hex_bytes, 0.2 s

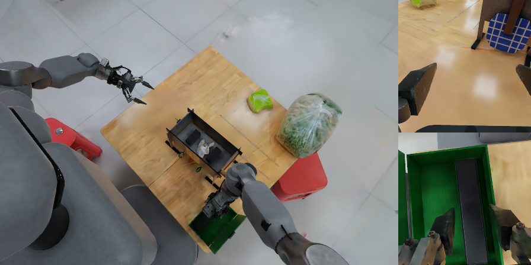R 43 1040 68, -30 91 -29, -71 0 71, 42. L -233 988 588, 87 38 -31, -31 -5 -95, 87. Camera 1111, 0 93 38, 100 0 0

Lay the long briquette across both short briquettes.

7E080084380080080084D800800800800800800010
